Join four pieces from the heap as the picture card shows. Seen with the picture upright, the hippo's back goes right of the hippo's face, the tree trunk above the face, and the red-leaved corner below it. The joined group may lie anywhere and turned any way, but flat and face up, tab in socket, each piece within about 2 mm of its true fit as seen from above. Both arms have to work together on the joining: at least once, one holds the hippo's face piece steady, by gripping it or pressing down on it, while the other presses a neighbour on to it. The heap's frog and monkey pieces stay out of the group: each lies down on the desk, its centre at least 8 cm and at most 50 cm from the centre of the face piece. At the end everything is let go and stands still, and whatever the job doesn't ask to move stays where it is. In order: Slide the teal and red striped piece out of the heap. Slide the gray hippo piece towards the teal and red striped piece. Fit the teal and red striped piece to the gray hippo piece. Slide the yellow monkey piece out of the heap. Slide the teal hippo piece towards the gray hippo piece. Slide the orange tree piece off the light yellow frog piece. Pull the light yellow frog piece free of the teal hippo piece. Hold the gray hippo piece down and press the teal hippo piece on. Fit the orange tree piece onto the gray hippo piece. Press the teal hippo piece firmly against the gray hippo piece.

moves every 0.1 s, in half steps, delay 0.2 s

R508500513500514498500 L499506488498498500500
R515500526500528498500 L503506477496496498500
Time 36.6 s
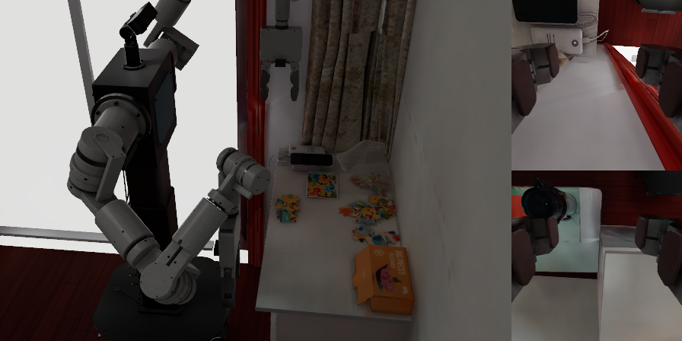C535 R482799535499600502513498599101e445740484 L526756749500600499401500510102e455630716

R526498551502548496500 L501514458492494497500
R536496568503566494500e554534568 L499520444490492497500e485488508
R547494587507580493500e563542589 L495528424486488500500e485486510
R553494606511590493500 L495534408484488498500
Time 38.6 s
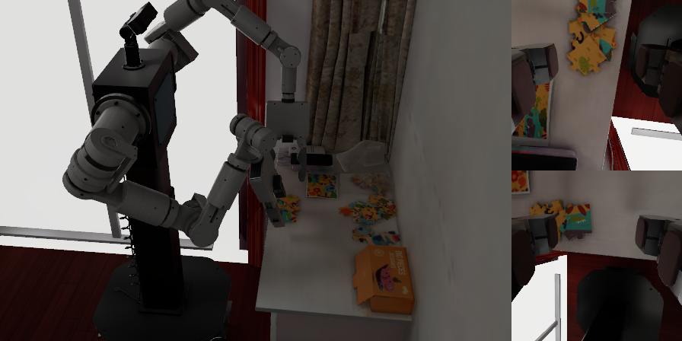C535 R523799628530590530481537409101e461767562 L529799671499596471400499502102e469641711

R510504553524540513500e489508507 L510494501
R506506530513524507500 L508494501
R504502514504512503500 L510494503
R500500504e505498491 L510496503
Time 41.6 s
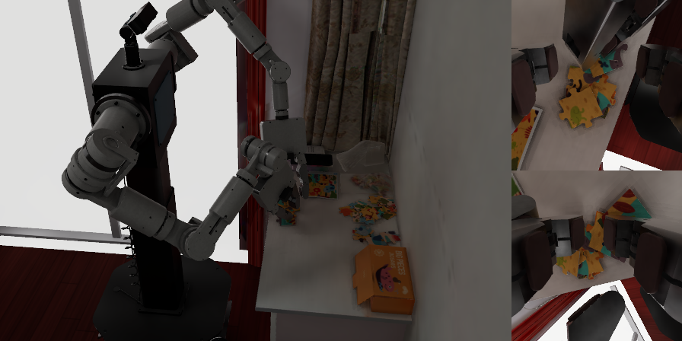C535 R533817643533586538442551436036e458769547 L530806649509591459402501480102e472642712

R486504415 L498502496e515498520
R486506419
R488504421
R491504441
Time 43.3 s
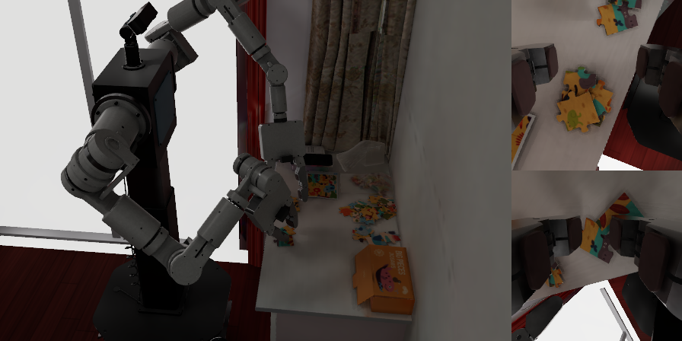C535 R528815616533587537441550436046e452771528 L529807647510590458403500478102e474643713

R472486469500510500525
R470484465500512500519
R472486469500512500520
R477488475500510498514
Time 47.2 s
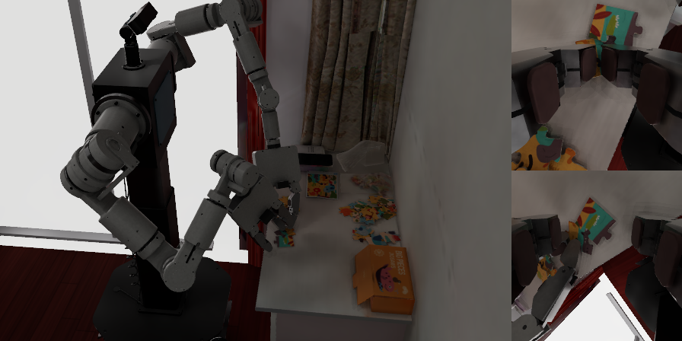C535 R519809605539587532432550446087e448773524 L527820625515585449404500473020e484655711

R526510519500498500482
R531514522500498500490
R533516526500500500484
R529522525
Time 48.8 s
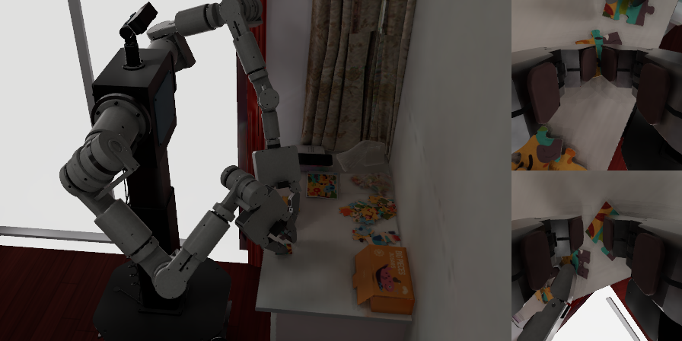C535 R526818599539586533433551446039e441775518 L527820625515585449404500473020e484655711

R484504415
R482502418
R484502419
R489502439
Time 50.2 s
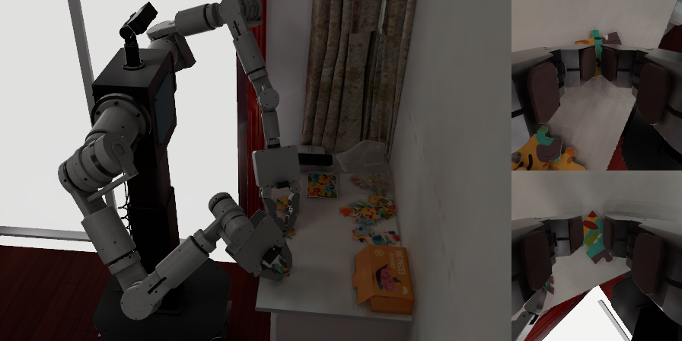C535 R521818571539586532433551446040e425774501 L527819625514585449404500473021e484655711

R506480515498492500500 L501476510
R505484528496484502500 L502474516502500500500
R506486552495470505516 L504472536506504501500e473472497
R511488571495458505517 L508470549508508501500
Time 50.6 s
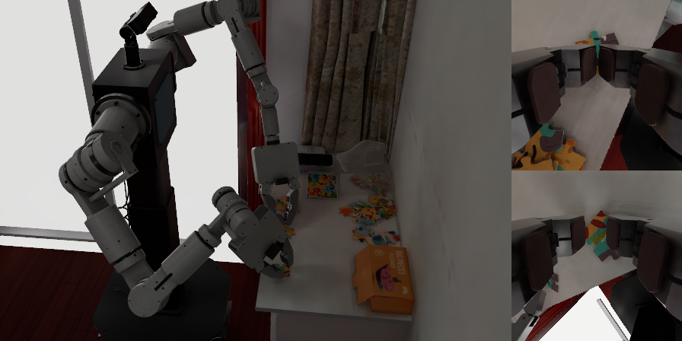C535 R522815573537587533434549443037e432771502 L526816626514585450404500473019e482652712

R515486595496444502520 L515466573512510501507
R517484611496434502517 L514462587514512502509
R516482615500432502522 L518470599516512500523
R516482617504430502516 L517478605518512500527
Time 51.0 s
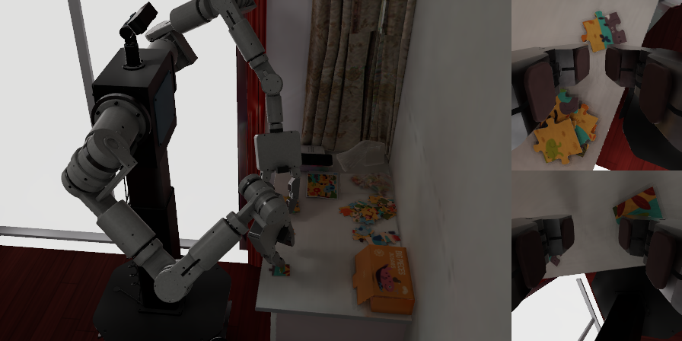C535 R523813586524589539453546424065e445766508 L525811636510589454402499478029e477646712

R514486601506442501517 L515482605518514502527e482486498
R512486585508452501511 L514484603516514502520e485492496
R509490557506468499507 L515484595514512500524
R507492537504480500500e523488544 L512486587514510500516
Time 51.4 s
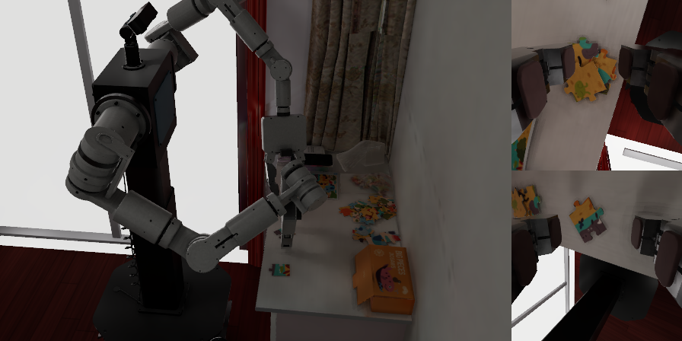C535 R526810612500588548498548412097e466754524 L529806661504594467401500490068e474642714

R502498518502490500500e510500529 L509490571512508501516
R497498510 L509492557508508501510e495504489
L507494539506506501508e494506485
L507496527
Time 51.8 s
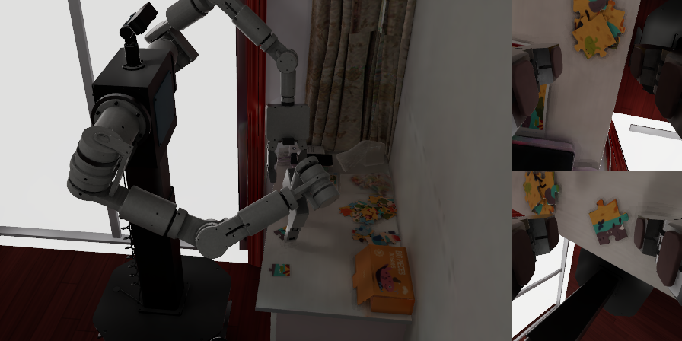C535 R527808619494586550510550414101e471751531 L530803678500597475400500497097e473641715

L501498510
hold
hold
hold
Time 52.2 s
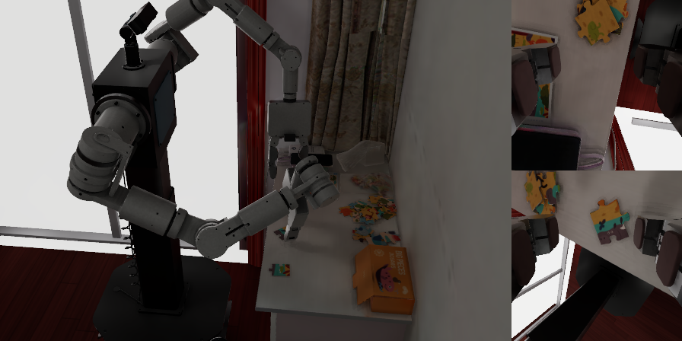C535 R527808619494586550510550414101e471751531 L532803682500597477400500499101e472641714

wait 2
R500502504500500500495
R499504508500500500495
R496510517500500500485
R495512523500500500486
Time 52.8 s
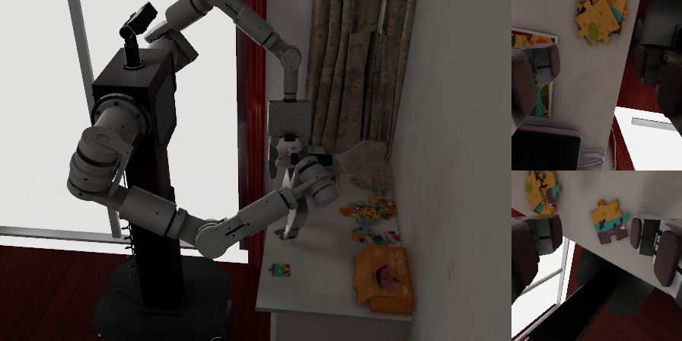C535 R527808619494586550510550414093e470751532 L532802682500597477400500499101e472641714

R493514527500500500482
R493516529500500500481
R495514525500498500487
R496510521500498500492e497514525
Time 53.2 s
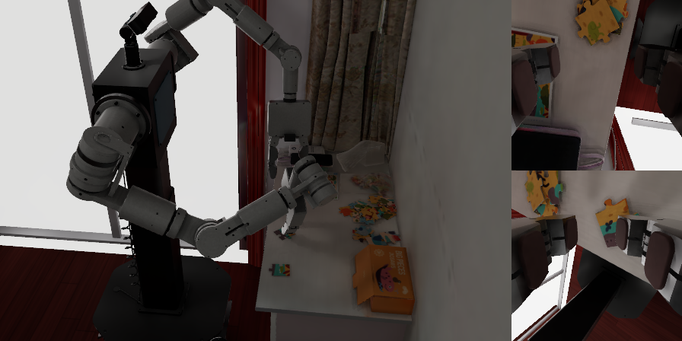C535 R526811624494586550510550414055e470753534 L532802682500597477400500499101e472641714

R496518517500500500509e493518523
R494524519502500500492
R498524502500500500510
R499518492
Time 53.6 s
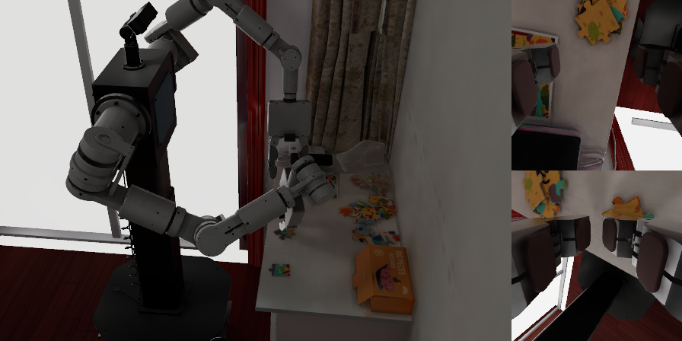C535 R525815628493586550510550414032e469755538 L532802682500597477400500499101e472641714

R503514488
R502512486500502500506
R504506469498520500500
R506504453494536501500
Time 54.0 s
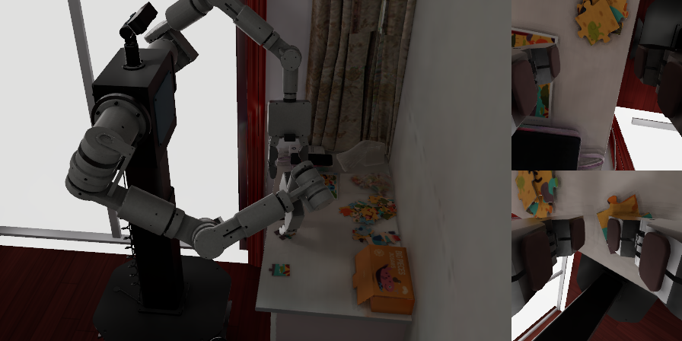C535 R525817627494586550510551414038e468757538 L532802682500597477400500499101e472641714

R508504435496550500500
R509502422498562498500e433558460
R508504416500564498500e425560463
R507504423504560498500
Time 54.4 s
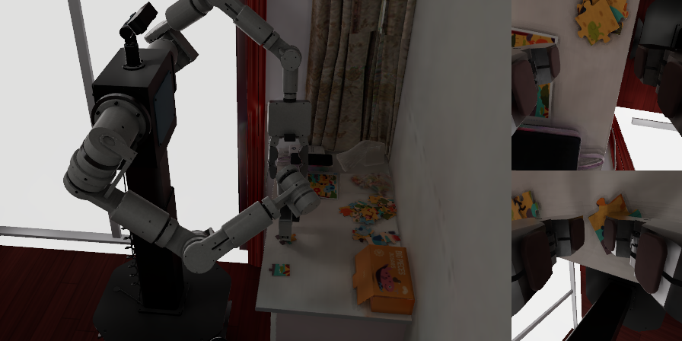C535 R527818616509588547483548414037e459765530 L532802682500597477400500499101e472641714

R505504441504544498500
R501504462502528498500
R500502482502512500500
R500502496
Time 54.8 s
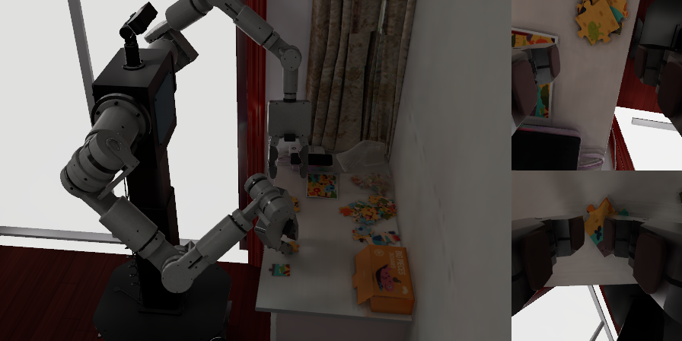C535 R529818603527586542452550428037e447774524 L532802682500597477400500499101e472641714

hold
hold
hold
R502496504
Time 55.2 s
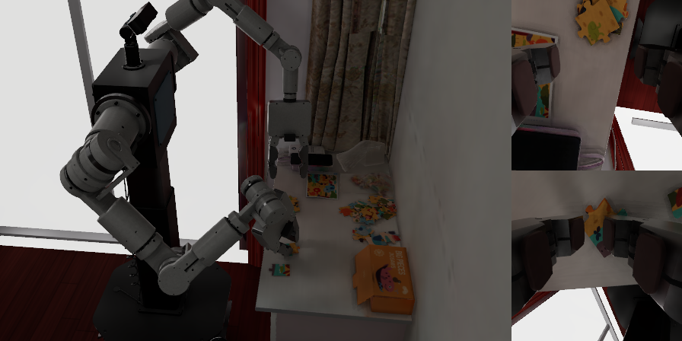C535 R529818601529586542450551430036e445775523 L532802682500597477400500499101e472641714

R507492507
R505486505
R502480504
R499482494499510506508
R498484486498522514509
R495488478498532520509
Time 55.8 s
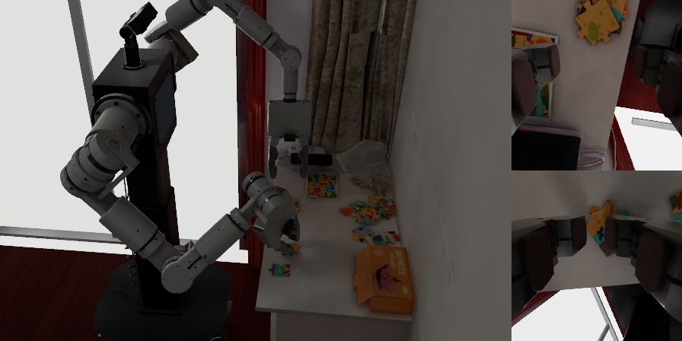C535 R530816601528587541448550431039e448773524 L532802682500597477400500499101e472641714

R493492473497538525513
R490494463494552533516
R489492457492566537517
R488490451488576536521
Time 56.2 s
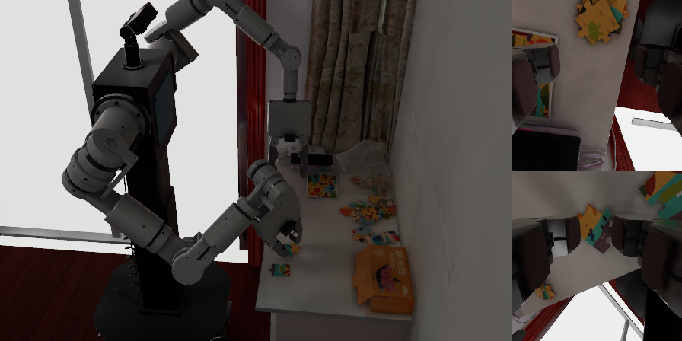C535 R528815595522592532423536447055e455768528 L532802682500597477400500499101e472641714

R486490447484582536516
R487490455483574528516
R489490461485564522511
R490494469488548516510
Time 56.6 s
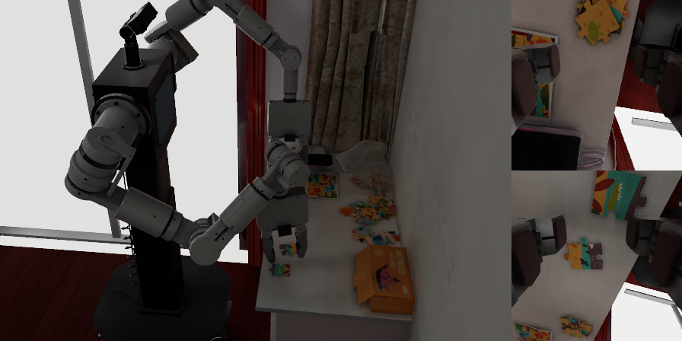C535 R524813584509599513400509499086e466760536 L532802682500597477400500499101e472641714

R493496477489538511506e522466495
R494506485491526507505e512474482
R496512480492514503505
R493516491496506502500
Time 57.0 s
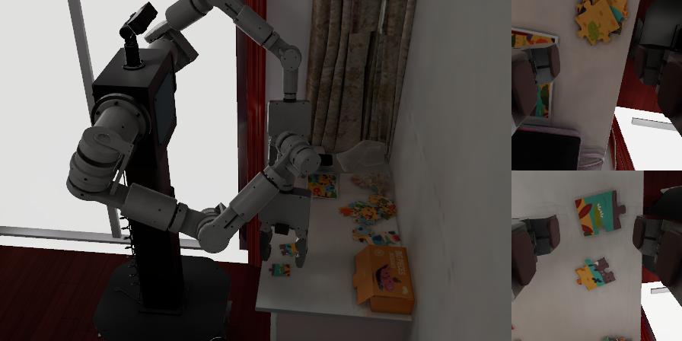C535 R522813579500600503406499533100e471754540 L532802682500597477400500499101e472641714

R494516497
R496512498
R498508498e498498482
R500506500e500496482
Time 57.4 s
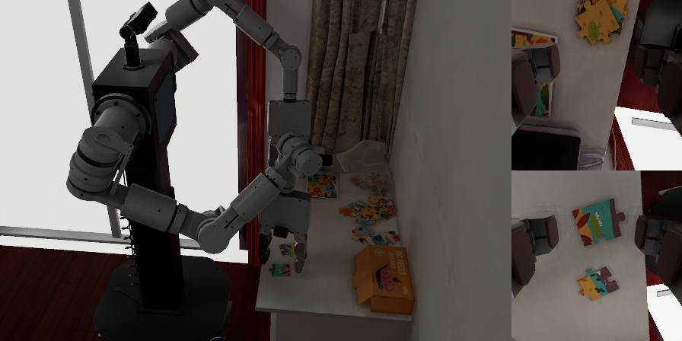C535 R521815577499600501407499537101e471753539 L532802682500597477400500499101e472641714

R499506494
hold
hold
hold
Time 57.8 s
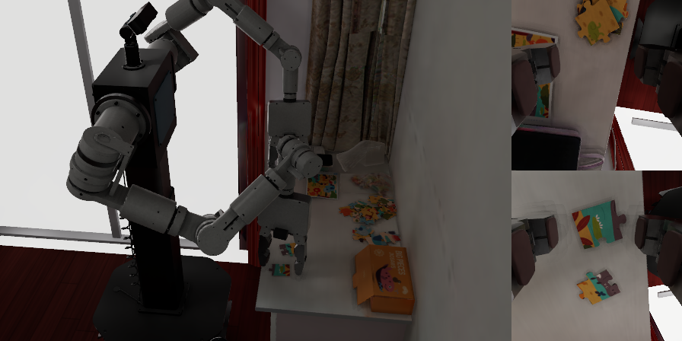C535 R521817576499600500407499537101e470753537 L532802682500597477400500499101e472641714

hold
R500502500500500500478
R500502502500500500478
R502502502502500500484
R502504500502500500477
R500506498500500500480
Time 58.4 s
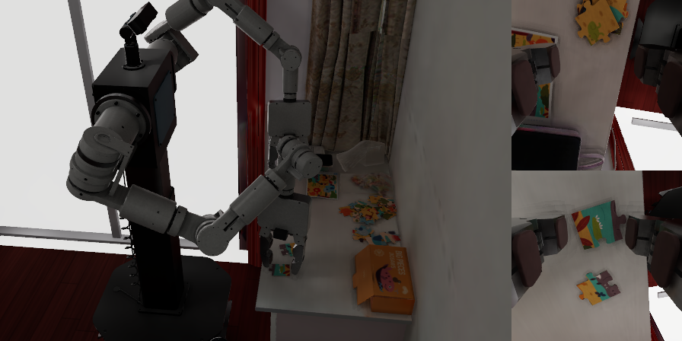C535 R521817577499600500407499537069e470753536 L532802682500597477400500499101e472641714

R500506500500500500482
R498508500
R498510500
R498510498
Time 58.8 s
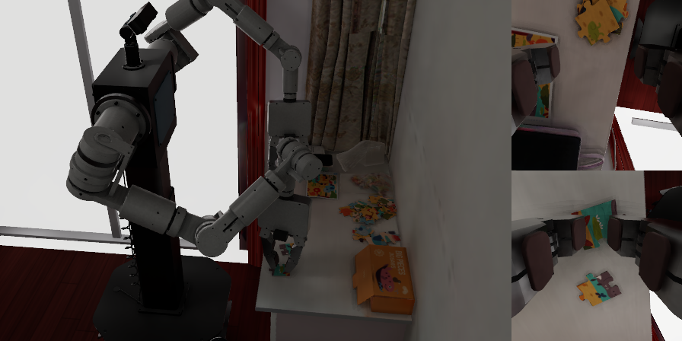C535 R521818577499600501407499538038e470754536 L532802682500597477400500499101e472641714

R498510498
R498510498
R498508500
R498506500
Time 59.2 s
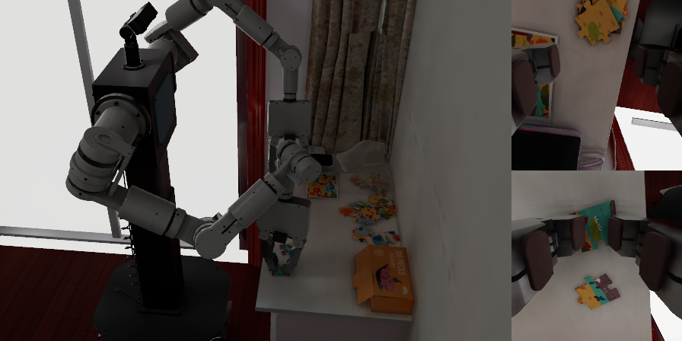C535 R520820577499600501407498538038e469755536 L532802682500597477400500499101e472641714

R498506500
R498504500500488500500e501494488
R498502500500478500500e502492486
R498502496500464500500
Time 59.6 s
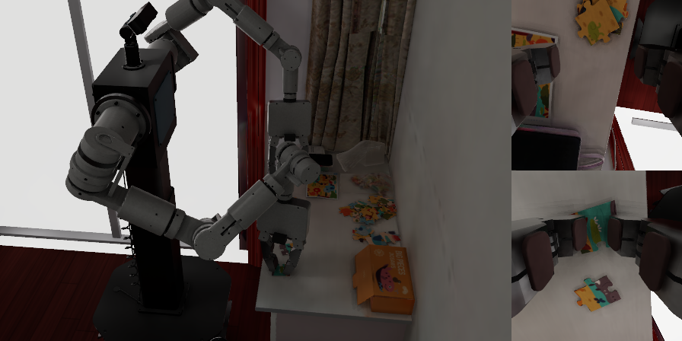C535 R520821577499600501407499536036e468756535 L532802682500597477400500499101e472641714

R500500500500500500500
R500500500500500500500
R500502504502482500500
hold
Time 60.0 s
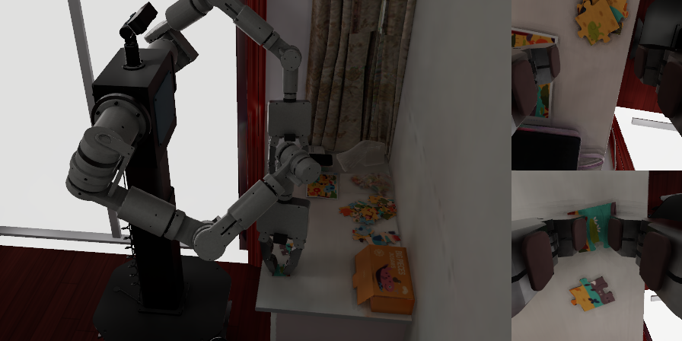C535 R520820577499600502404499528035e469755533 L532802682500597477400500499101e472641714

hold
hold
hold
hold
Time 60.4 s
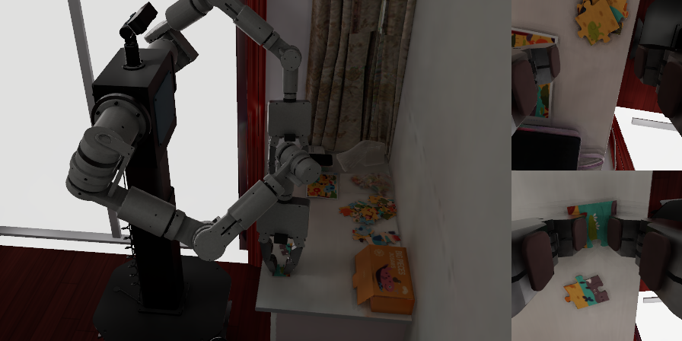C535 R520821577499600502403499523036e469755533 L532802682500597477400500499101e472641714

hold
R498500500500488500500
R498500498500474500500
R498500498500460498500
R498500498500448498500
R496500498500438498500
R496500497500432498500e498502496
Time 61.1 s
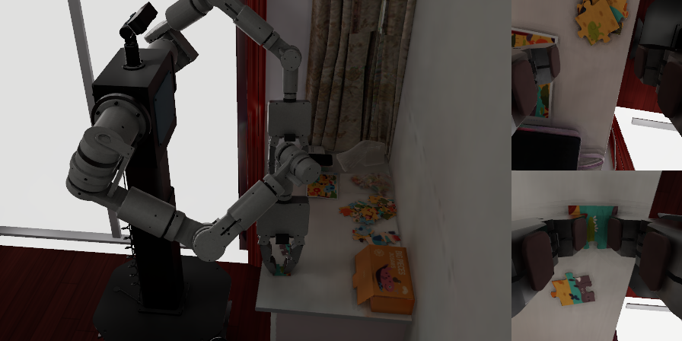C535 R520821577499600502400499499036e468754531 L532802682500597477400500499101e472641714

R496500497500430498500e498504500
R496500500500430500500
R496500498500430500500
R496502497500430498500
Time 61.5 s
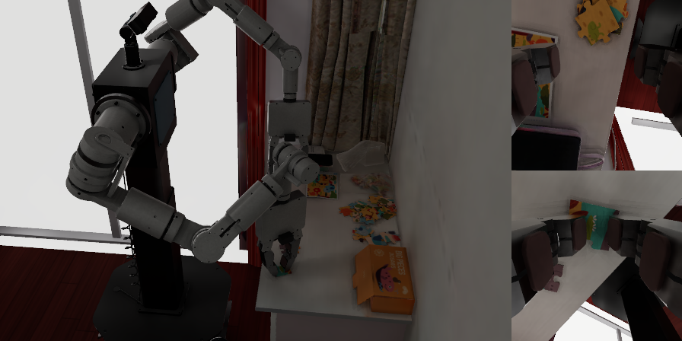C535 R519820577500600502414501449036e468754530 L532802682500597477400500499101e472641714

R495502495500430498500
R495502495500430498500e497502494
R498500496500430498500e498504498
R496500500500430498500
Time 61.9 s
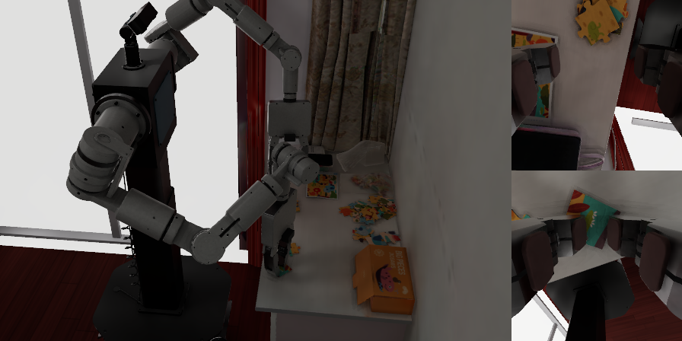C535 R517821576500600502453502412036e468752526 L532802682500597477400500499101e472641714

R496500498500430498500
R496500497500428500500
R498502496498430500500
R497502494498430498500e498504500
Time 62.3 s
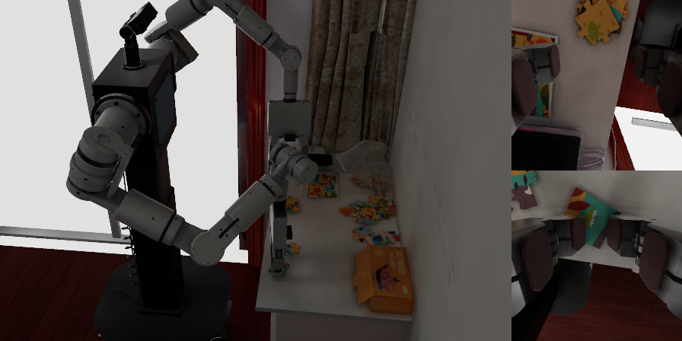C535 R517820576500600502505502400036e468751524 L532802682500597477400500499101e472641714

R496500497500430498500e496508500
R494500501502430500500
R496500498500428498500
R496502497500430498500
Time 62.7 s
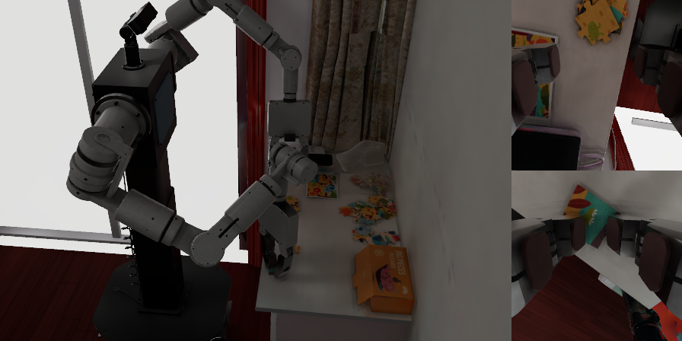C535 R516821575500600502556502417036e468750523 L532802682500597477400500499101e472641714

R496502497500430498500e498502500
R498500496498430498500e498506504
R494500501500430500500
R496500498500430500500
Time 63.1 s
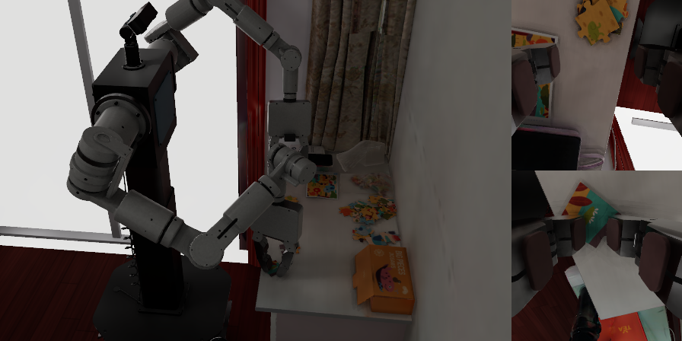C535 R515821575500600502591500459036e467749520 L532802682500597477400500499101e472641714

R496502497498430498500
R496500497498430498500e498504502
R496500497500432500500e498508504
R496502500500434500500
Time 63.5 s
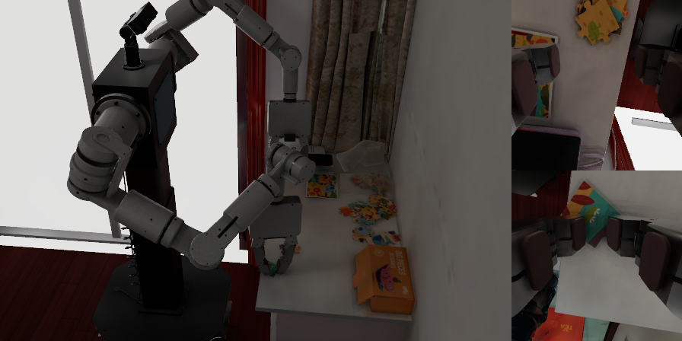C535 R514821575500600501599499512036e468748519 L532802682500597477400500499101e472641714

R498500498500444498500
R498500496500454500500
R498500498498468500500e499510510
R500500498498478500500e498516516
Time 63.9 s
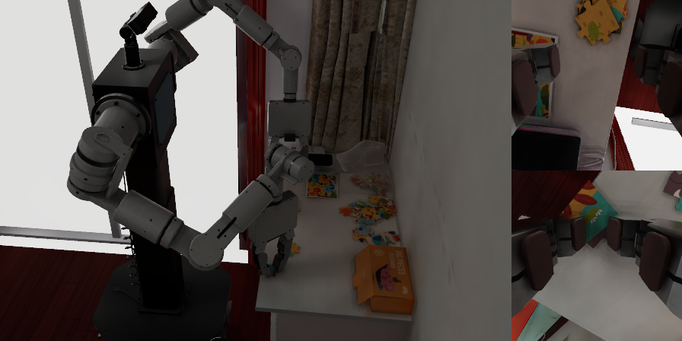C535 R513821575500600502584499555036e467748519 L532802682500597477400500499101e472641714

R497502504502490500500
R498500502
hold
hold
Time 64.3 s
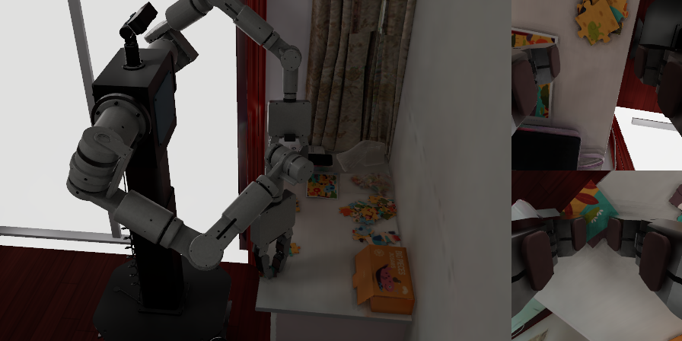C535 R514821574501600501575499566036e467750520 L532802682500597477400500499101e472641714

hold
R494500501500504500500
R488500501500508500500
R486500502500506500500
R488502499500506500500e494518515
